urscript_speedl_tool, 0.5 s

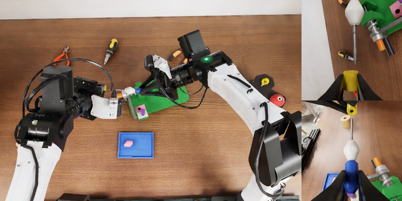R -22 671 292, -89 42 -18, -7 25 96, 15. L -141 641 281, 34 70 63, -12 70 -71, 15. Camera 883, 0 93 36, 100 1 0

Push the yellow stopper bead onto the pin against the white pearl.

speedl(in_tool([0.000, 0.000, 0.000, 0.00, 0.00, 0.00]), a=5) # right
rq_move(255) # right
speedl(in_tool([0.001, 0.000, -0.001, 0.00, 0.00, 0.00]), a=5) # left
rq_move(255) # left
